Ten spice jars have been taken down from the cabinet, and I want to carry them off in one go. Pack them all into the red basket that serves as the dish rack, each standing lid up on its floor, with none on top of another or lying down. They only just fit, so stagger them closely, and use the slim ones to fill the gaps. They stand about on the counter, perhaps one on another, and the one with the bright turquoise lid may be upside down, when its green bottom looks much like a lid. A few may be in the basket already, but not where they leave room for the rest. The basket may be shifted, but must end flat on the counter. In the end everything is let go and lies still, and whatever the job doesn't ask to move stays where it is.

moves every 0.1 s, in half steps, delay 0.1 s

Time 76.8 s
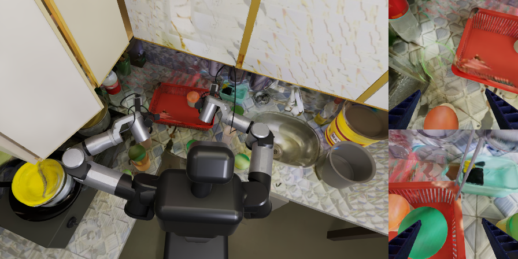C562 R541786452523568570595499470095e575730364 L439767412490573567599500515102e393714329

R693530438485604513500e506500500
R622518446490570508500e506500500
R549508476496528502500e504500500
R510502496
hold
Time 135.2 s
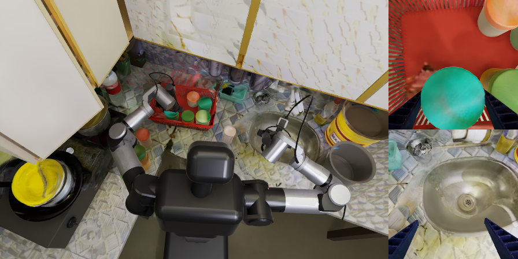C562 R609766384530573561590500456103e634720300 L472794438509592537597500477090e426732364

L500510500
L498510500
L498510500
L498512500
L500512500
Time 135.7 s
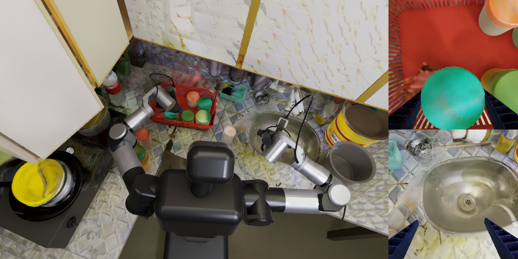C562 R609766384530573561590500456103e634720300 L472796438509592538597500477090e426733364

L500510500
L498508500
L498504500
hold
hold
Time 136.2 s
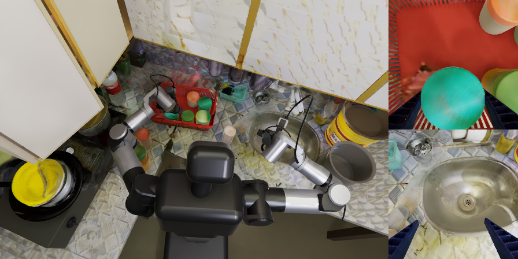C562 R609766384530573561590500456103e634720300 L472797438509592537597500477090e426734363

hold
L498500500502498500514
L498500500502500500507
L498500500500500500505
hold
L498488500500500498500
